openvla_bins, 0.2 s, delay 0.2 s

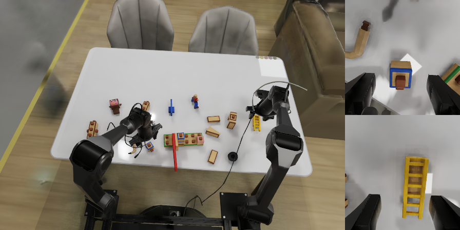R 421 11 1029, -4 46 89, 99 15 -4, 51. L -117 120 969, 0 51 86, 83 -49 29, 55. Camera 960, 0 -51 -86

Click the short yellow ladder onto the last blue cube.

128 128 128 128 128 127 139 128 128 128 128 128 128 151
